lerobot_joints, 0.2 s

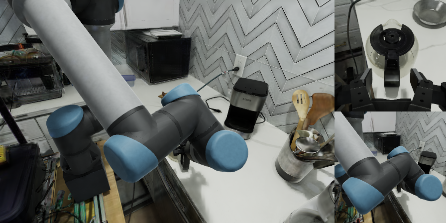R joints -248 -78 113 -87 -64 -151, 356 -236 137, 21 68 -71, 96 -29 0, 52. Camera 98 -566 570, 39 73 -56, 89 -46 1
{"j1.pos": -248.4, "j2.pos": -78.1, "j3.pos": 113.3, "j4.pos": -87.3, "j5.pos": -63.6, "j6.pos": -150.6, "grip.pos": 61}

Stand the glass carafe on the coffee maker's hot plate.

{"j1.pos": -247.0, "j2.pos": -77.7, "j3.pos": 116.0, "j4.pos": -90.8, "j5.pos": -62.8, "j6.pos": -149.4, "grip.pos": 59}
